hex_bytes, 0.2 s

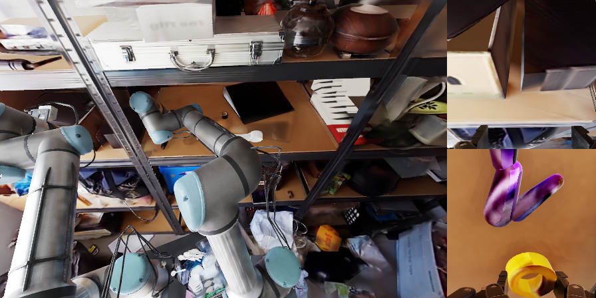R -310 611 783, -3 74 67, -100 0 -4, 51. L -547 518 490, 1 88 48, 100 -2 1, 88. Camera 637, -2 74 67, 100 2 0

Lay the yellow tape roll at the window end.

80C7FF80980780780C31D800800800800800800000
